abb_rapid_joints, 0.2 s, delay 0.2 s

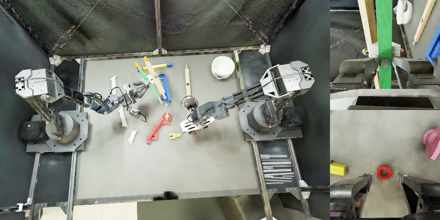R joints 4 8 35 -2 48 79, -29 -147 29, 0 0 -100, 31 -95 0, 41. L joints 13 10 59 -16 -66 97, 167 64 153, 48 -87 -6, -3 5 -100, 20. Camera -283 1 1022, 34 -1 -94, -5 -100 -1
T_ROB_R: MoveAbsJ [4.4,8.0,34.6,-2.3,48.1,79.0], vmax, fine, tool0;
T_ROB_R: g_MoveTo 41.2;
T_ROB_L: MoveAbsJ [13.5,10.0,58.8,-16.0,-65.8,96.9], vmax, fine, tool0;
T_ROB_L: g_MoveTo 19.7;

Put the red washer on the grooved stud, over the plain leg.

T_ROB_R: MoveAbsJ [4.2,9.8,35.3,-2.3,45.5,79.1], vmax, fine, tool0;
T_ROB_R: g_MoveTo 41.6;
T_ROB_L: g_MoveTo 0.0;
